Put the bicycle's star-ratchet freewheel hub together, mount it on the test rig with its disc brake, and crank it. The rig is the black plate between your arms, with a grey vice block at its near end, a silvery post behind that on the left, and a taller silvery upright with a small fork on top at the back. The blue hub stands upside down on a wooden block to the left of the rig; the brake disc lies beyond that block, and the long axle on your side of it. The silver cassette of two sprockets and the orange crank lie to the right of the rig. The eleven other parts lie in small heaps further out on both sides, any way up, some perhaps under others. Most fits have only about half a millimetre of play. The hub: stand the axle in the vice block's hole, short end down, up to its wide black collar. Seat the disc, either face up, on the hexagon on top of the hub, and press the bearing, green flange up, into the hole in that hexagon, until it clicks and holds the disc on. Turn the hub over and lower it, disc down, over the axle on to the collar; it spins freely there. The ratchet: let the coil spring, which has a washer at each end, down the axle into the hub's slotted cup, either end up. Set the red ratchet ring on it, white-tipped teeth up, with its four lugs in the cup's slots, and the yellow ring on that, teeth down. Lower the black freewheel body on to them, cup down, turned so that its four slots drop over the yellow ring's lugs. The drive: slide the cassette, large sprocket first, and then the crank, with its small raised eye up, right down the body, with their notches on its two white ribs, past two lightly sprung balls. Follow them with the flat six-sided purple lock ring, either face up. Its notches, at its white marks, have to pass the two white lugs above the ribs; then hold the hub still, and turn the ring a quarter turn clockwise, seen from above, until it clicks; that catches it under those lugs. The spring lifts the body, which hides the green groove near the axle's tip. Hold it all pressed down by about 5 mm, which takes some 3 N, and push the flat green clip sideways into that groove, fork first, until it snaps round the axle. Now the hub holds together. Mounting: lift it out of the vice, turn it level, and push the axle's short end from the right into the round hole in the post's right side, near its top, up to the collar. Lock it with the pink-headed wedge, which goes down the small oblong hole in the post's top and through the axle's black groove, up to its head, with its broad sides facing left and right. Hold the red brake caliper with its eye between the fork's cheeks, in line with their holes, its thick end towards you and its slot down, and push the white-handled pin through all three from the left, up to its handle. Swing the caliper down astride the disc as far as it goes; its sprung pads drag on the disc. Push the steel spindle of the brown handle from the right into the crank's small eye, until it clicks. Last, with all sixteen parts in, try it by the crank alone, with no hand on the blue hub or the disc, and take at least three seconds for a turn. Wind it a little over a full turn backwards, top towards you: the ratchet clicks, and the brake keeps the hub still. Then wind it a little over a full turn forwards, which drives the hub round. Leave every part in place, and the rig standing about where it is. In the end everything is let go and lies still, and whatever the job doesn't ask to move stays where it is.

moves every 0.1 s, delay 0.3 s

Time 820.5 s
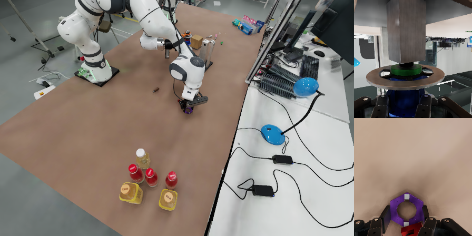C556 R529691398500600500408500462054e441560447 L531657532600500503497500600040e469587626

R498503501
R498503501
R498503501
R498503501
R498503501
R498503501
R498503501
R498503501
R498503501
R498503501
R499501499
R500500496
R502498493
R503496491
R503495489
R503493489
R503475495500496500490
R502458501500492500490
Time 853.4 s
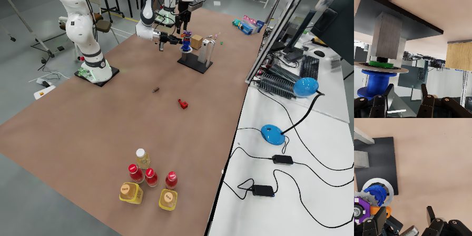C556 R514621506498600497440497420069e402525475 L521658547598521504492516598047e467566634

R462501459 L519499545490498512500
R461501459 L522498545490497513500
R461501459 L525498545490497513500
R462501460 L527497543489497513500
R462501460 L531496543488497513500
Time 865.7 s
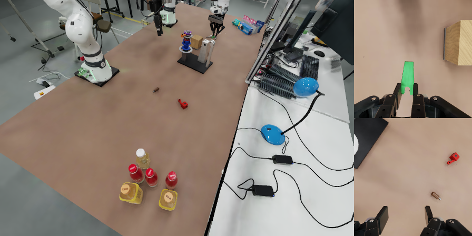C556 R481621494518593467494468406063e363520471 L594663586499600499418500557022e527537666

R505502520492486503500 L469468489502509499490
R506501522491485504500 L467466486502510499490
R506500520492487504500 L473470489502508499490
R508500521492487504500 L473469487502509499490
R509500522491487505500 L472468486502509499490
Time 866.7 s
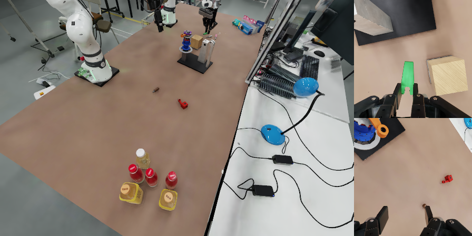C556 R481621505529584454521448417063e368520474 L572649570499600499430500572022e519533666

R509501522492488506500 L476470486502509499490
R510502523491488506500 L475469485502510498490
R511502523490488506500 L475469484502510498490
R512502525488487507500 L471467481502511498490
R510503523491489507500 L477471486502510499490
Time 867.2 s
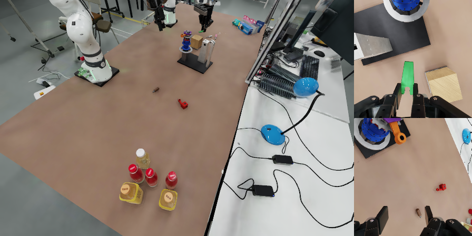C556 R483621511533579448532439427063e375520477 L562642561499600499437500578022e516533665

R511504525490489508500 L477472484502510499490
R513504525488488508500 L476472482502511499490
R513504525488488508500 L477473482502510498490
R515508529486486509500 L474473478502511498490
R517510531484485510500 L472473476502512498490e498507488
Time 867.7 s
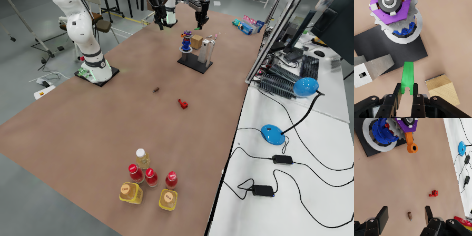C556 R486621517537573443543432441063e382521480 L552634554499600499445500583022e513533663

R515510527486488510500 L478477480502510499490
R516513528485488511500 L477478479502510499490
R517515529484488512500 L477478478502510499490
R515513525487490510500 L483481482502508499490
R516517526486490511500 L478482478502509499490
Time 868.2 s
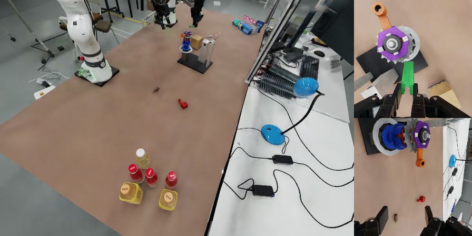C556 R490621524542564436554426461063e392524485 L541627546500600499454500589022e512534660

R517518525484489512500 L474483475502510498490
R515516522485490511500 L476485478502510498490
R516521523483490512500 L475495477502511498490
R518524523481489513500 L476505477502511498490
R520527523479489515500 L484513484501509499490
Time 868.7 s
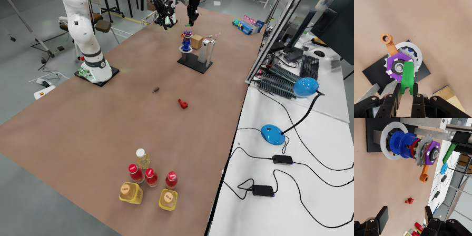C556 R495624530545555430564425482063e404529492 L532623538499600500462500592022e512538655

R521531522478490515500 L491517490501507499490
R521532519478491515500 L498509495501505498490
R521532517479492515500 L502500497500504498490
R519531516480493515500 L502493497499504498490
R518529514481494514500 L502489497499504498490
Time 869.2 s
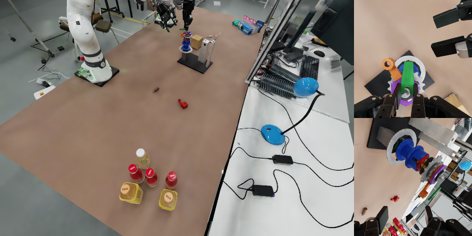C556 R500630536550543424573432509063e415538500 L524629532499600501469498595022e511542650

R517527513481495513500 L501489498499503497490
R516526513481495513500 L501490498499503498490
R515526512482496513500 L500492499500503498490
R515526512482496513500 L500494501
R515527511482497513500 L501496503
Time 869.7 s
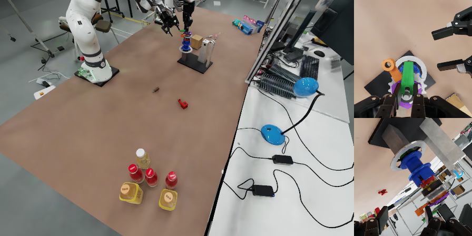C556 R507638539552531420578446530063e423550509 L525630531499600501470498595022e511543649

R515527511481497513500 L501498504
R515528511480498513500 L502498505
R515529511480498513500 L501499504
R516529510480499513500 L501499503
R516529509480499513500 L500499502
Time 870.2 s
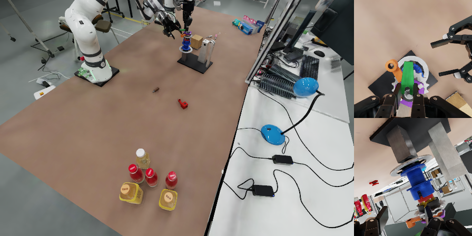C556 R512644541553520418582463544063e427562516 L524628530500600501472499596022e511543648

R512523508485500511500
R511521506486501510500
R510518505487501509500
R509515504488501509500
R508514501491501507500
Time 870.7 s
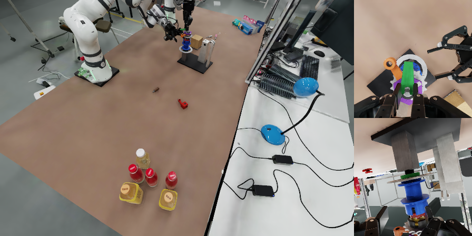C556 R517652543554508416583483552064e429575522 L525628531501600502472499596022e510543649

R507513499492501506500
R507511497493501506500
R507510496494500506500
R507510496494500506500
R505509498495500505500
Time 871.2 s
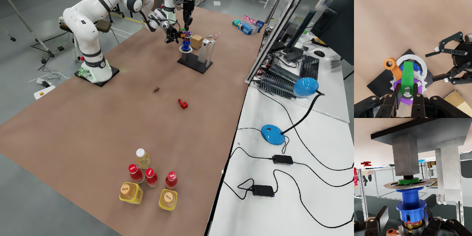C556 R520654543554502416584492553064e429581525 L525628531501600502472499596022e510543649

R503510500496500505500
R502510501497500504500
R501510502498500504500
R501509502498500504500
R501509502498500504500
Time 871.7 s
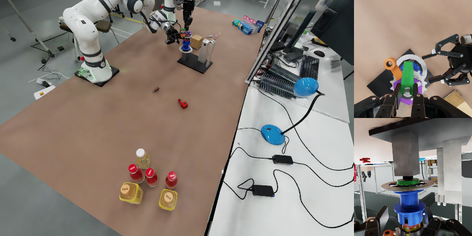C556 R521655541554500416584496553064e430583525 L525628531501600502472499596022e510543649

R501509502498500503500
R501507502
R501505501
R501502501
hold
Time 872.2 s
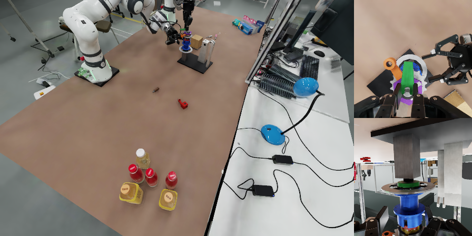C556 R522656541553500416584499553064e430584525 L525628531501600502472499596022e510543649

hold
hold
hold
hold
hold
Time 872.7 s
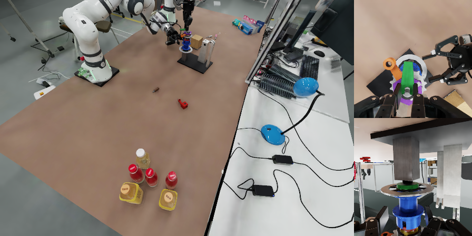C556 R522657542553499415585500553064e429586526 L525628531501600502472499596022e510543649

R499501499
R498501499
R498500498
R498500498 L500504500
R498500498 L501508500499500499490
R498500498 L501510499
L502511499499500498490
L503509498
L503508498
L503505497
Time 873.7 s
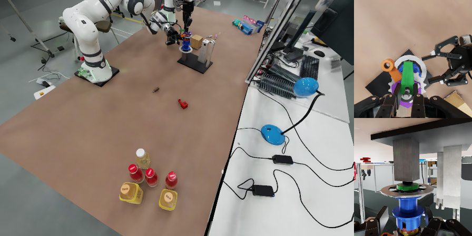C556 R522657542553500415585500553064e429586526 L524630532500600502472498596022e510543649

L503504497
L503503497
L503503497
L505503497
L506503498
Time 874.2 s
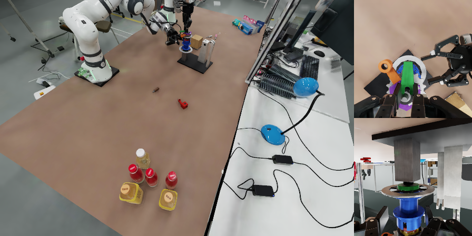C556 R522657541553500415585500553064e429585526 L524631532500600502472498596022e511543649

L506503498
L507503499
L507502500
L508503500
L507503500
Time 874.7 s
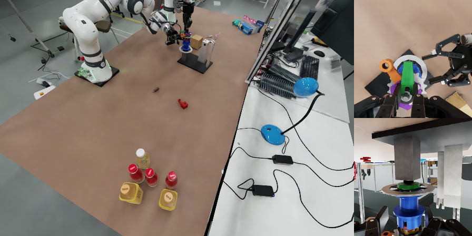C556 R522657541554500416584500554064e429585525 L525632532501600501472499596022e511543649

L507504500
L506505501
L506506501
L506506501
L506506501
L506506501
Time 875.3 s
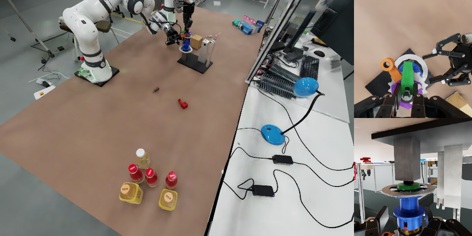C556 R522657541554500416584500554064e429585525 L525632531501600501472499596022e511543649

L506506501
L506507501
L506507501
L506507501
L506507501
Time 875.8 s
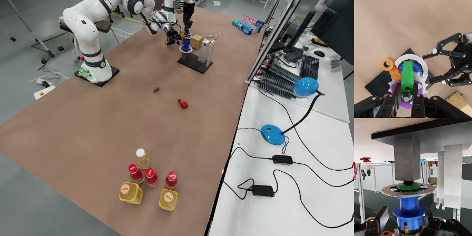C556 R522657541554500416584500554064e429585525 L526633531501600501472499596022e511543649

L506506501
L506506501
L506505501
L505504501
L506503501
L505502501
